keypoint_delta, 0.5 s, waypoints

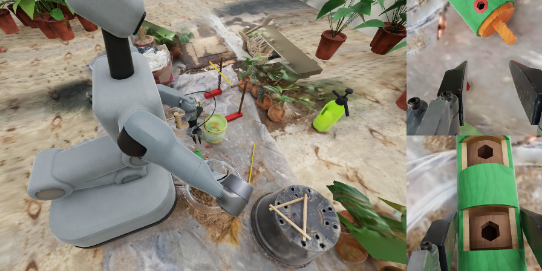R 1 1121 538, -20 79 58, 95 0 32, 52. L -38 1074 732, 20 88 -43, -87 36 34, 36. Camera 1149, 0 80 60, 100 0 0

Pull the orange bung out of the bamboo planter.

R500500500538500513462500487 L473538537496438405515471473
